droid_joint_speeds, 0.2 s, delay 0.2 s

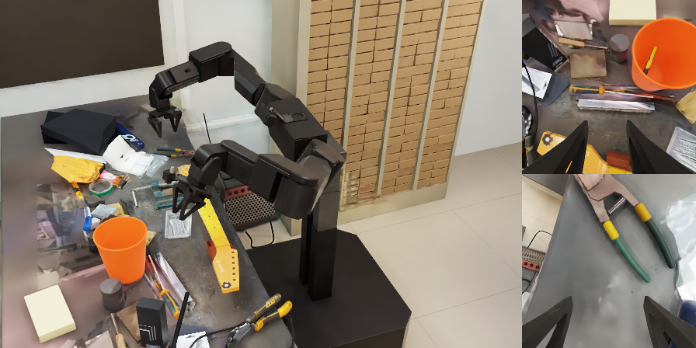R joints -115 73 118 -95 34 81 -53, 462 -456 59, -4 21 -98, 90 43 5, 70. L joints 125 -52 -107 119 101 80 -65, 563 301 246, 58 20 -79, 28 -96 -4, 38. Torso joints 180. Base. Camera 768 1610 1267, -26 -78 -56, -95 32 0

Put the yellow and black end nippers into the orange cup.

[0.00, 0.00, 0.00, 0.00, 0.00, 0.00, 0.00, 0.29, 0.23, -0.44, -0.20, 0.21, -0.08, -0.13, -0.07, 0.62, 0.000, 0.000, 0.000, 0.00]
